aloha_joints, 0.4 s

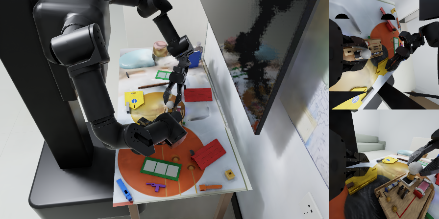R joints -19 -37 57 -86 -55 57 47, 154 -28 60, -49 74 -47, 38 -31 -87, 17. L joints -69 35 -123 -64 36 -27 -45, 318 76 80, -31 -62 -72, -89 45 0, 43. Camera 194 -895 1032, 7 70 -71, 100 -9 0
[-1.198, 0.612, -2.150, -1.119, 0.631, -0.476, -0.785, 0.40, -0.338, -0.647, 0.992, -1.501, -0.951, 1.002, 0.824, 0.15]

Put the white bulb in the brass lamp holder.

[-1.181, 0.560, -2.142, -1.017, 0.627, -0.538, -0.854, 0.00, -0.338, -0.647, 0.992, -1.501, -0.951, 1.002, 0.824, 0.15]
